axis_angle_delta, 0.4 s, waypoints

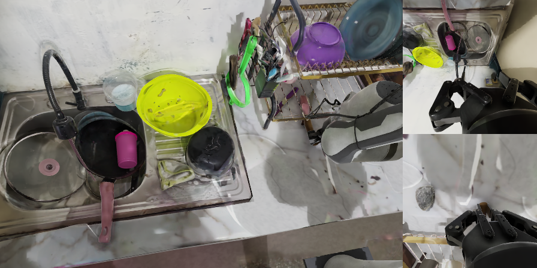R 420 -446 26, 12 -2 -99, -1 100 -2, 21. L 350 434 400, 49 -3 -87, 1 100 -3, 87. Camera 127 58 794, 43 -14 -89, -17 -98 7

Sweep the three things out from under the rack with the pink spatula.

right position: -3.2 -0.1 1.0; rotation: 0.09 0.97 -0.24 3.5; gripper: 0.0
